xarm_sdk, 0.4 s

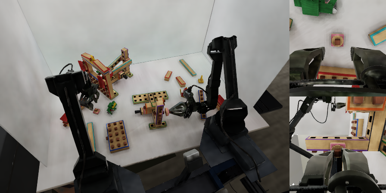R 191 -119 127, 21 98 -1, 1 -1 -100, 12. L 433 244 66, -1 0 -100, -80 60 1, 50. Camera -220 190 828, 60 -24 -76, -38 -92 -1
right.set_servo_cartesian([191.2, -119.0, 126.8, -90.4, -0.8, -11.9])
right.set_gripper_position(154)
left.set_servo_cartesian([432.6, 244.4, 66.1, 179.4, -0.4, -127.1])
left.set_gripper_position(624)

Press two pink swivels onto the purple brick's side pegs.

right.set_servo_cartesian([187.9, -117.9, 128.6, -90.1, -0.2, -11.8])
right.set_gripper_position(0)
left.set_servo_cartesian([432.8, 244.4, 66.5, 179.4, -0.4, -127.1])
left.set_gripper_position(629)
